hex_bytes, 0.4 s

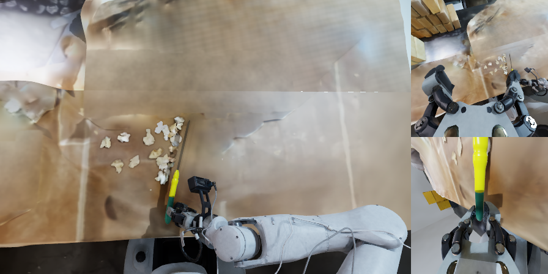R -39 816 -69, -68 69 26, 69 72 -11, 17. L -350 391 58, 21 59 78, 97 -1 -25, 120. Camera 877, 8 98 19, 100 -8 0

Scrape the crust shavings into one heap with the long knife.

6AD554A8F82C770789FFF800800800800800800000
